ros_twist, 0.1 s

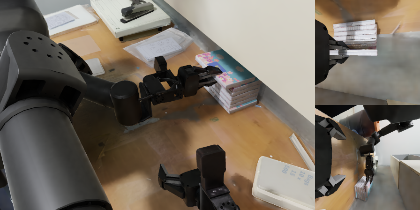R 276 -226 132, 16 95 -26, 99 -17 -1, 106. L 539 12 121, 99 -9 -5, 5 0 100, 18. Camera 13 -600 727, 34 65 -68, 89 -46 0

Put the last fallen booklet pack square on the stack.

right_twist: {linear: {x: 0.000, y: 0.000, z: 0.000}, angular: {x: 0.00, y: 0.00, z: 0.00}}
right_gripper: {position: 0.106}
left_twist: {linear: {x: 0.000, y: 0.004, z: -0.002}, angular: {x: 0.00, y: 0.00, z: 0.00}}
left_gripper: {position: 0.000}
